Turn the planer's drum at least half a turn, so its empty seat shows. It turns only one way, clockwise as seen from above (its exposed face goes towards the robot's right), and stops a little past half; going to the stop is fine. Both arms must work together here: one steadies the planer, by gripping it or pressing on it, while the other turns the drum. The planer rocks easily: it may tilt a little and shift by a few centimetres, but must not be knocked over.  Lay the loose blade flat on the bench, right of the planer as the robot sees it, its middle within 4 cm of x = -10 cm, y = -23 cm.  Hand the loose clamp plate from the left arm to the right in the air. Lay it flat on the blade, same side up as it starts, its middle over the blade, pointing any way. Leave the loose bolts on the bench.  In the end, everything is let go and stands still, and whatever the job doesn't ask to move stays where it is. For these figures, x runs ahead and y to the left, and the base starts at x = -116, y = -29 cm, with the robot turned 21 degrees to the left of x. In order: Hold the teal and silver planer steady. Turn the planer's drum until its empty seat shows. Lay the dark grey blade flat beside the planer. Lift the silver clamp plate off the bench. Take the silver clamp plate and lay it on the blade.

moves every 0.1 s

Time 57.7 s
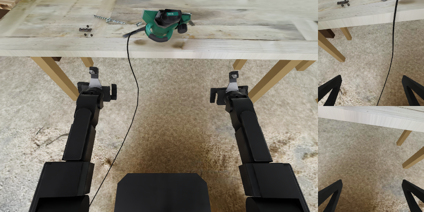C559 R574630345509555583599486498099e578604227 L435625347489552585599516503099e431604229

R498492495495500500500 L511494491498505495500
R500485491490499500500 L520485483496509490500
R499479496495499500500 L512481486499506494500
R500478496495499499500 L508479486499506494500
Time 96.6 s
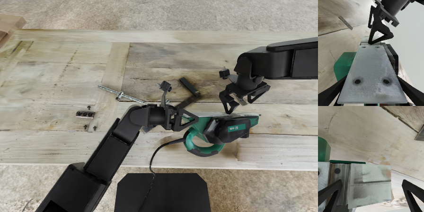C560 R574612312515594470590500544100e617519293 L529604300597523507523421444074e435607235

R514515479494502498500 L499503500
R513514480494501498500 L499503500
R513514480494501498500 L498503500
R512514480495501498500 L498503500
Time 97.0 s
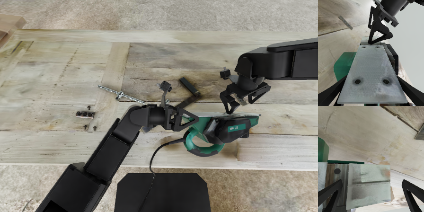C560 R574612312515594469590500544099e618519293 L529604300597523507523421444074e435607235

R512513480495501498500 L499503500
R511513480494501498500 L499503500
R510513480494501498500 L499503500
R510513481495501498500 L498503500
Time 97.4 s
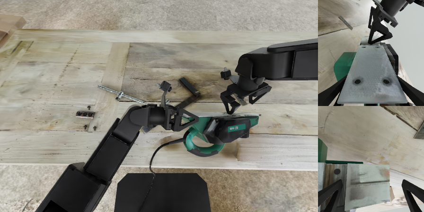C560 R575612312516594469590499543099e618519293 L529604300597523507523421444074e435607235

R509512481495500499500 L498503500
R509512481495500499500 L499503500
R509512481495500499500 L499503500
R508512481495501499500 L499503500
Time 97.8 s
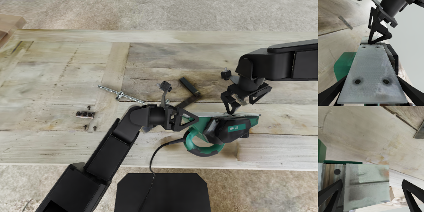C560 R575613312516594469590499543099e618519293 L529604300597523507523421444074e435607235

R508511481495501499500 L498503500
R508511482495500499500 L498503500
R507511482495500499500 L499503500
R507510483495500499500 L499503500
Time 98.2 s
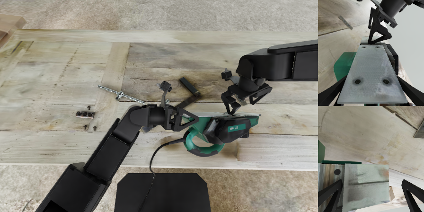C560 R576613311516594469590499543099e618519292 L529604300597523507523421444074e435607235

R506510483495500499500 L498503500
R506510483495500499500 L498503500
R506510483495500499500 L499503500
R506510483495500499500 L499503500
R506510483495500499500 L499503500
R505510483496500499500 L499503500
R505510483496500499500 L498503500
R505509483495499500500 L498503500
R503502493495499500500 L499503500
R501495504496500499500 L499503500
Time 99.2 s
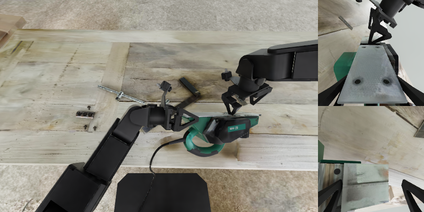C560 R576613311516593467590500543099e618519293 L529604300597523507523421443074e435607235

R499489513497501499500 L498503501498499500490
R496484523 L498503501497498500490
R497481531 L498503502496496500490
R498479533 L498503502496496500490
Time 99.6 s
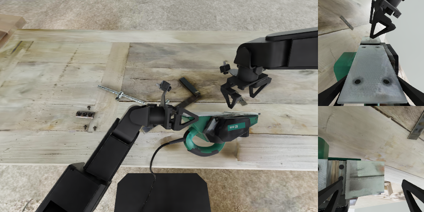C560 R575608317517591463590501544099e615517295 L529604300597523508524419446074e436607235

R498488533503502500480 L498503501495495500490
R496496535504503501480 L498503501495495500490
R505504528509504503486e497497502 L498503500497497500508
R516509523515505505500e513499490 L498503500
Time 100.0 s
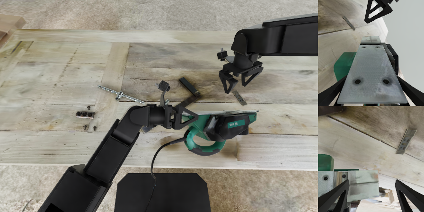C560 R572607330512596473590500543076e612516297 L529604301597524510526418450074e436607234

R531511512514505505493 L498502500499498500514
R541514507514506506495 L497503499499498500506
R542517502513507506493 L492499498500499499516
R536516501513506506495 L486495496500500499512
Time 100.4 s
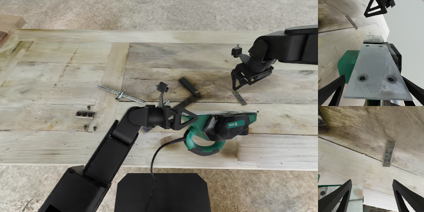C560 R583612336502600496593500538066e621517289 L526606301596526511528417452091e435607233

R530513501512505505492 L473490496501499499509
R528512500511505505495e522512474 L467483496503499498500
R522511498508504504500e518512479 L469482497503499498500
R519513497504504502500 L471483498504500499500
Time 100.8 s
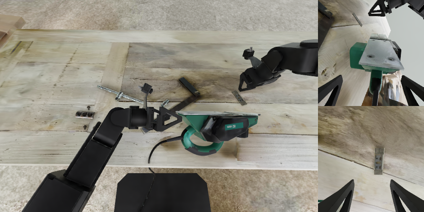C560 R590617338495599510594501534060e628521282 L514606300596527511529416455096e426605229

R516513500503502501500 L471480498505501498500
R515513501503503501500 L470482498506501499500
R515516501501503499500 L470486501509504500495
R512517500 L470488503512507501495
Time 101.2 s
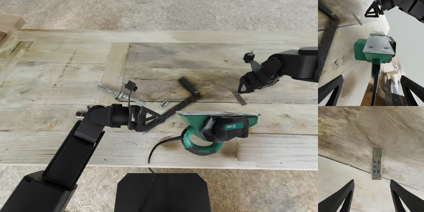C560 R592621338494599514594502533060e628524282 L501604299596528507528419448093e416600229

R510518501 L466493509512506503500
R507513500 L465493514512505503500
R503507499 L466493514512506503500
R502503500 L467493513511506503500
